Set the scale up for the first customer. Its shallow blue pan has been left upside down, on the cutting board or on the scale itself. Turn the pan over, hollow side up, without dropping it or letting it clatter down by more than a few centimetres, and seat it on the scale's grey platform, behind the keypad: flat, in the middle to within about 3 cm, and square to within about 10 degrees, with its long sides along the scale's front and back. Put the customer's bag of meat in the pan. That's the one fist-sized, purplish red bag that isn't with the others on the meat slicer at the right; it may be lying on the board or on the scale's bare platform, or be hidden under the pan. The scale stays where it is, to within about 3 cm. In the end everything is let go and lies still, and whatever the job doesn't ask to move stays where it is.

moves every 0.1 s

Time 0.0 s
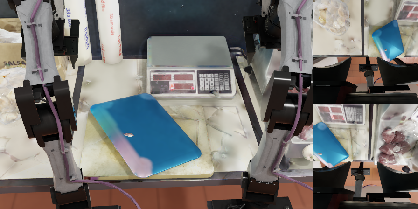C542 R573646455499588548600499503087 L435644449498587549600500505087

L506508496500499492471
L511516492499499484471
L516522489499498478484
L521521490501499474500
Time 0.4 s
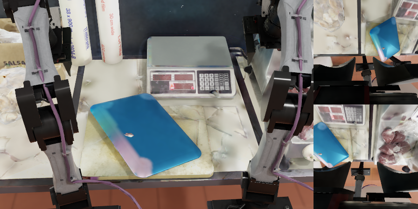C542 R573646455499588548600499503087 L436650446507589546599488508059

L525519490503499473500
L527518491503499472500
L528517491503499471500
L527517491503499471500
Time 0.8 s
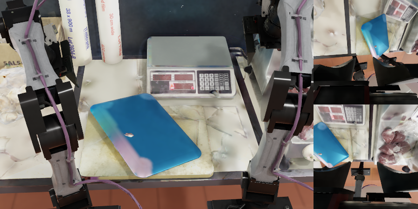C542 R573646455499588548600499503087 L441659442528585545592463512059

L526517491503499471500
L526516491503499471500
L526515491504499471500
L526514492504499471500
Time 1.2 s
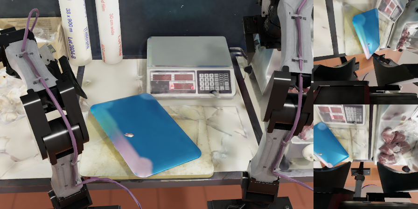C542 R573646455499588548600499503087 L447668438548575545578440517059

L525513492505499471500
L524512492506500472500
L522513493506499472500
L521513495507499473500
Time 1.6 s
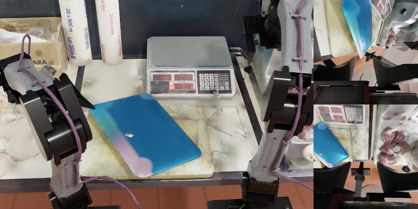C542 R573646455499588548600499503087 L454676434566560546558421521059

L519517498507499475500
L517520500506499477500
L514522502505499480500
L511520503505498483500
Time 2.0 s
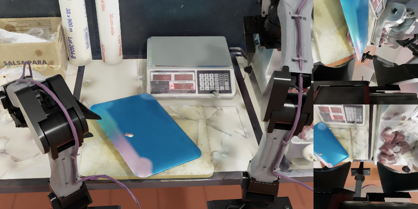C542 R573646455499588548600499503087 L458685433576545547541411520059

L509516504505498485500
L508511503504498487500
L506508503503498489500
L505506503503499491500
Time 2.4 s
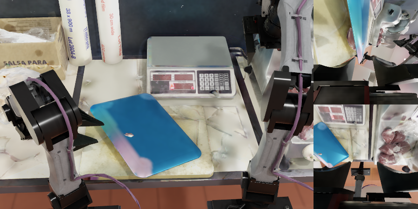C542 R573646455499588548600499503087 L460691434579538549532407520059

L505505502503499492500
L505504502503499493500
L505504502503499493500
L505504502502499493500
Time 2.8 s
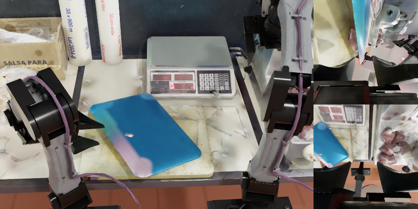C542 R573646455499588548600499503087 L460694434580535549529406519059

L505503501501499493500
L505500500501499494500
L504498500502499494500
L504496500502499495500
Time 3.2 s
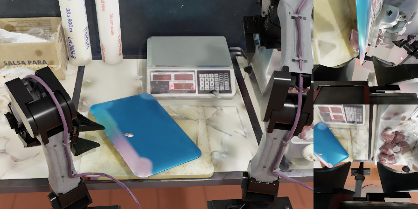C542 R573646455499588548600499503087 L460696434580534550528406519059

L504496501502499495500
L504496501502499496500
L503496500502499496500
L503496500501499496500
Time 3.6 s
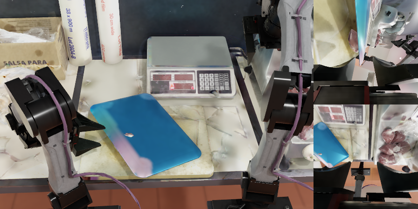C542 R573646455499588548600499503087 L461695434580531551525405519059

L502497500
L501498500
hold
hold
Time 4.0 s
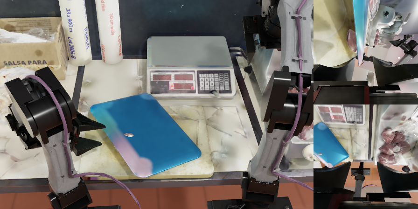C542 R573646455499588548600499503087 L461694434581529551523404518059

hold
hold
L506506506
L512511513
L520508513496501498500
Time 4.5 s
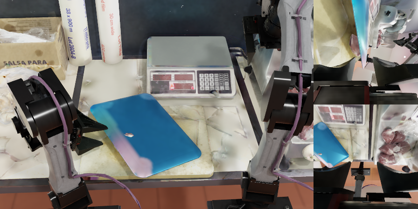C542 R573646455499588548600499503087 L462698438580530552529405510059

L524502510491499494500
L524500509489498494500
L523499508488497494500
L517492506488496495500
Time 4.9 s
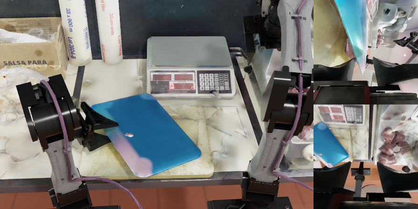C542 R573646455499588548600499503087 L470699442582528551527404509059

L512486504488495496500
L511476505493494498500
L511469507498493500500
L515459510501490500500
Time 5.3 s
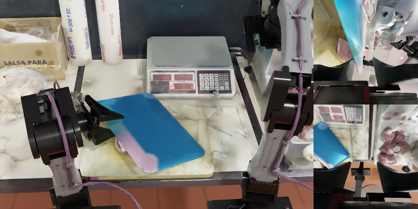C542 R573646455499588548600499503087 L474691443580528553526404512059

L517455513501488500500
L521455516500486500500
L522455520499483500500
L523453527502481501500
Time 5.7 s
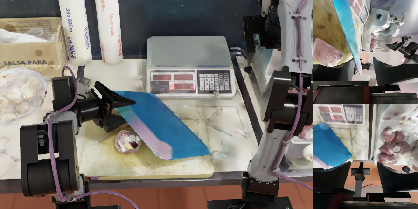C542 R573646455499588548600499503087 L484679444576528559526404511059

L523448534505479502500
L511459531505482502500
L498472526505484501500
L491482520504487501500
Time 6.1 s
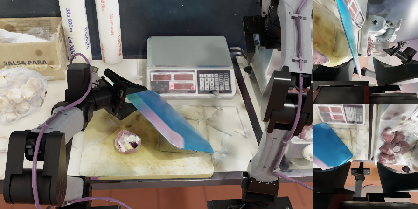C542 R573646455499588548600499503087 L489671449570528566526404513059

L492483515505491501500
L494482513505493501500
L495482511506494501500
L496484509505495501500
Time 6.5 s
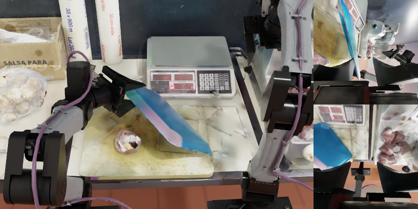C542 R573646455499588548600499503087 L488669451566528570526404513059

L498489506504497501500
L499493503
L500496501
L501498500
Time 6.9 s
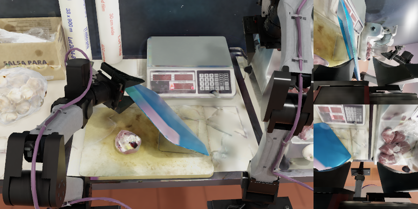C542 R573646455499588548600499503087 L488667452564527572527404512059

hold
hold
hold
L501504500501501498460
L501509501501500496460
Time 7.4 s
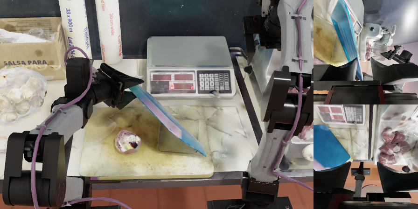C542 R573646455499588548600499503087 L488664453564522573526404506031

L500518501499500495460
L500533498493500495480
L500538496490500495492
L500538495491500497500
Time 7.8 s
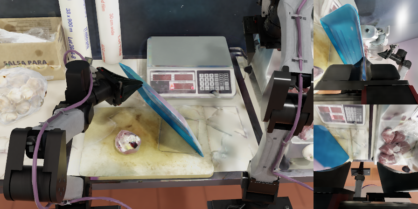C542 R573646455499588548600499503087 L488664455565514575520402501006

L500528495491500498500
L500518495490500500500
L506497499494501508496
L513474504500501516497
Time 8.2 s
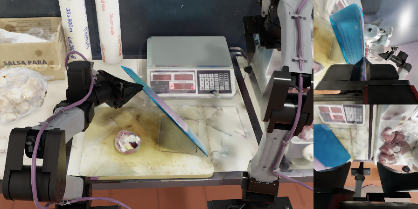C542 R573646455499588548600499503087 L489666454564523573522403511004

L517451509510502522497
L516438513516503524498
L514441517517502525498
L514451518516502525498
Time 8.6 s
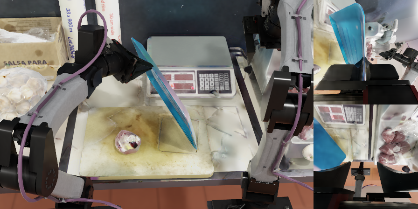C542 R573646455499588548600499503087 L496648456562532572546411499004

L514466517514502525498
L513475517513503526498
L512481518512503526498
L513483519513504526498
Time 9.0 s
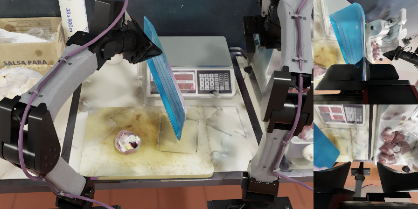C542 R573646455499588548600499503087 L503640460556541572567427488004

L513487519513505525498
L512490519513505526498
L512496520513506526498
L512499521513507526498
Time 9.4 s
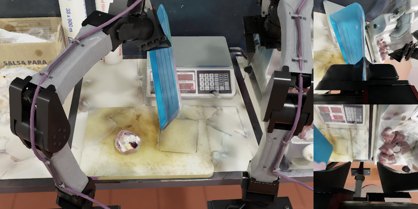C542 R573646455499588548600499503087 L509637465552547572582448475004

L511503521512507526498
L511505521512508526498
L511506522512509526498
L510507523512509526498
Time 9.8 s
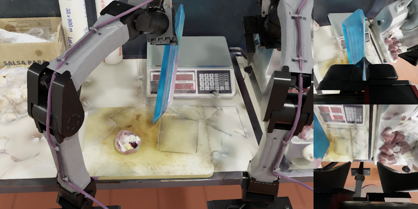C542 R573646455499588548600499503087 L515639471547552571588472463003

L510507523512509527499
L509507524512510527499
L508506526513510527499
L508506527513511526499
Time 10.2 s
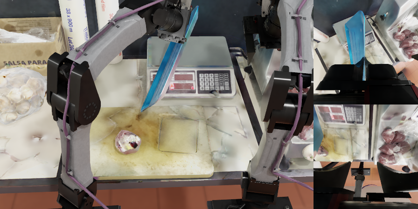C542 R573646455499588548600499503087 L520642478542556571587497451002

L507507527513511527499
L506508528513511527499
L506511529513511527499
L506513530513511528499
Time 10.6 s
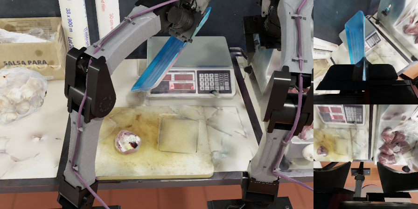C542 R573646455499588548600499503087 L525646486538557572578521442002

L505521530513511528499
L504527530513512527499
L500521523511509522499
L499528521510508523499
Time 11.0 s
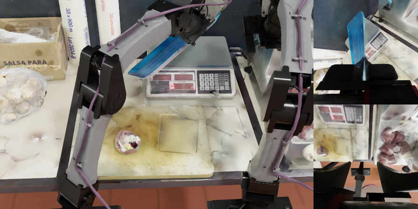C542 R573646455499588548600499503087 L529651493536555575566542437003

L500537523509508525499
L499537520506506523499
L499544521506507525499
L499544524508508526499
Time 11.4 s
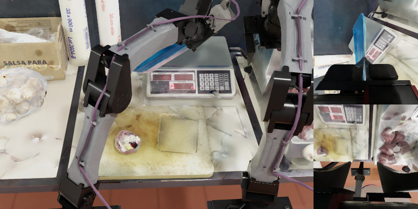C542 R573646455499588548600499503087 L532658500534554577553557437003

L498535520507507522499
L495544521505506525498
L494551526505506527498
L493547523505505524498
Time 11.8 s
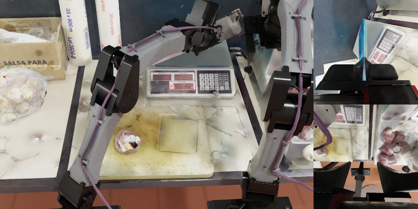C542 R573646455499588548600499503087 L536665506534552579537570439003

L493547522504505524498
L491543522504504523499
L492546523504504524499
L490540518502502520498
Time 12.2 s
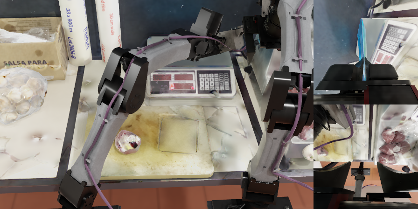C542 R573646455499588548600499503087 L538672511531551580522579442003

L490535517501502517498
L490530516501502515498
L491529517501502514498
L490528516501501513498
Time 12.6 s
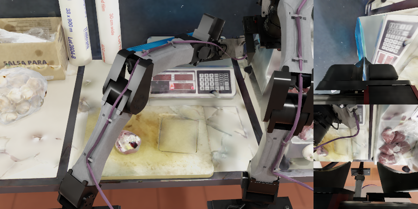C542 R573646455499588548600499503087 L539677514529552581512582444003

L490526515501501512498
L489525514500501511498
L489524514500500511498
L489524514500500511498
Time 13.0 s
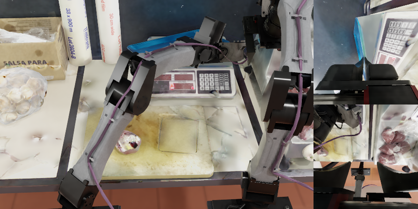C542 R573646455499588548600499503087 L540680516528551581506583445003

L489523513500500510498
L488521511500499509498
L487519509499499507498
L487518508499499506498
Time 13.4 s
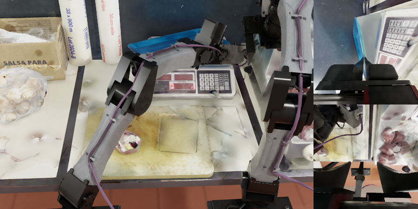C542 R573646455499588548600499503087 L540681517527551581503584446003

L487517508499499506498
L487518508499498506498
L488518506498498506498
L490516504498498504498
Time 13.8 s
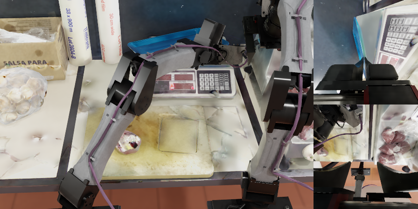C542 R573646455499588548600499503087 L539681518526551582501585447003

L491515504498498503498
L491515504498498503498
L493517501498497501498
L495519498497496498498
L496524495497494495498
L497529492497493492498
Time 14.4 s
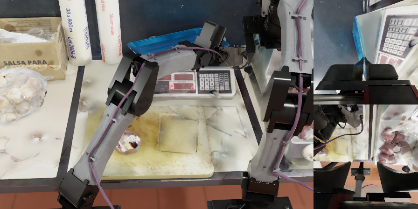C542 R573646455499588548600499503087 L540684517525550583503585448003

L498530491496493490498
L497525491495493489498
L496519492495493490499
L496516491495494491499
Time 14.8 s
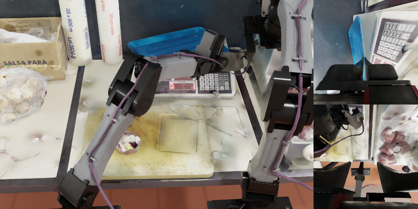C542 R573646455499588548600499503087 L540689516526549583512584447003

L497515491496494491499
L498514491496494491499
L498513490496495492499
L499513490496495492499
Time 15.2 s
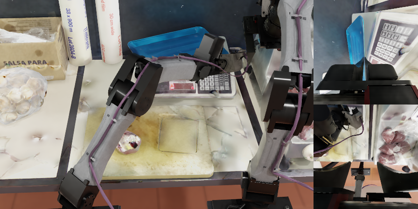C542 R573646455499588548600499503087 L540692516526548584519583447002

L499511490496496494499
L499508491497497496499
L499507491497497497499
L499507491497497497499
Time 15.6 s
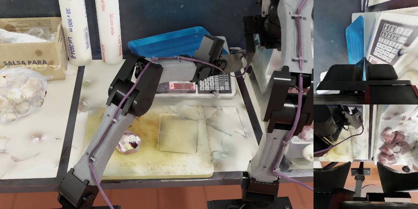C542 R573646455499588548600499503087 L540693516526547584521582447002

L499507491496497497499
L498507491496497497499
L498507491497498497499
L498507492497498498499
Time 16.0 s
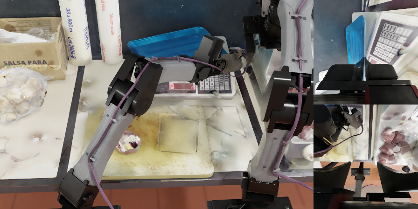C542 R573646455499588548600499503087 L540692515526547584524582447002

L498507494497498499499
L498507496
L498507497
L499506497
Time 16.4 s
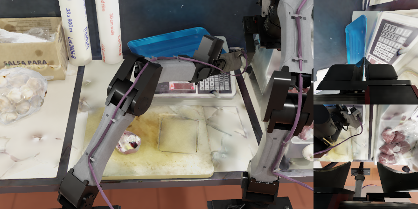C542 R573646455499588548600499503087 L539692515525547585527581447002

L499507497
L500506498
L500505499
L500505499
R500501502501504505460 L501501501499501502540
R499502503502509510460 L501496502499501501540
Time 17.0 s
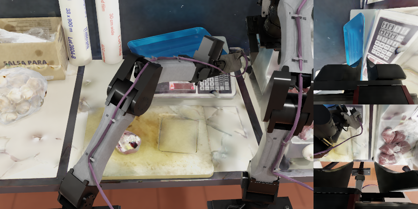C542 R573647455499588548600500501059 L538695513523551583525579444027

R498503504502512514460 L501492501500501501540
R496502505504514517478 L505482503504502498540
R495500505504513517486 L501472493505502497540
R494499504504513517500 L496463483505502497522
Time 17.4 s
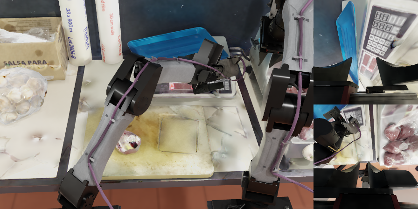C542 R574649456494587549598514487026 L535699510520556580523577441084

R494497503505510514500 L499453484507503495505
R494496503505510514500 L499442482509500490500
R494496502505510514500 L494445479509497488500
R495496503505509513500 L492454479508495488500
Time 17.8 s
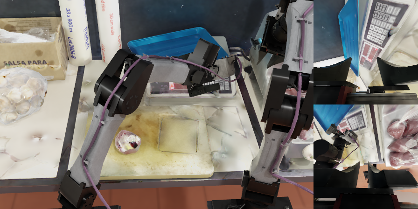C542 R573650458489585552594526477026 L530692501518555582529576442086

R493497504504509512500 L489460478507493487500
R492498506504509512500 L487463476506492485500
R491499506504509513500 L484463474506491484500
R489501508504510513500 L484461474507490482500
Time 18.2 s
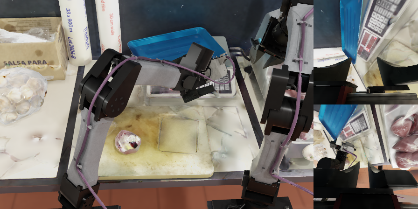C542 R572652460486582555588536469026 L521689490514554583541573446086

R487502510504510513500 L484461474507489482500
R485503512504510513500 L484463474507489482500
R480506515504510513500 L484466474506488483500
R475509518503509513500 L483469473505488483500
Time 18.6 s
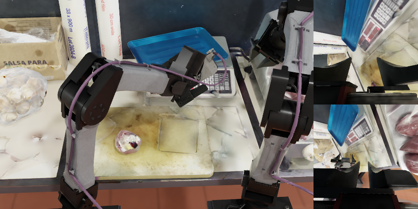C542 R569655465484578560580546461026 L512684479508551585558568454086

R473509517502508513500 L484471475505489484500
R472511519502509514500 L484474475505488483500
R471514522502511514500 L484477475505487482500
R473513519501510512500 L488480479505489483500
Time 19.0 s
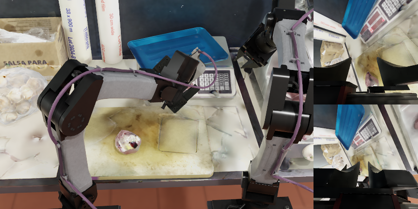C542 R560660473479574564570557457026 L504682469502551586572560464086

R474514520500511512500 L489483480505488483500
R475515524501512512500 L489487479505488483500
R478517522500511511500 L492488482505489484500
R478522522498511511500 L493490483505488483500
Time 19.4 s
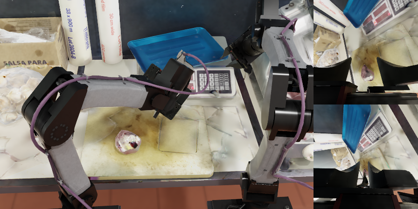C542 R552664481477569569559566454026 L498683460496550586583551475086

R477523525498512511500 L493493483504487482500
R478522523498511510500 L494494485504488483500
R478523523498511511500 L495494486504487482500
R478523525499512511500 L495495484504487482500
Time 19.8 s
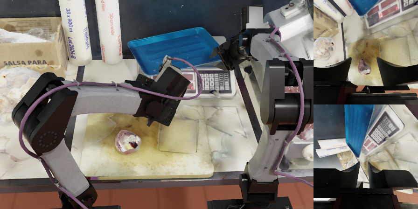C542 R544671489476565572547572450026 L492686452489552585591540487086

R480522523498511510500 L497495486505488483500
R480525524498511510500 L496496485505487481500
R481526527499511510500 L493498482504485480500
R486522520498509508500 L497496487504488483500
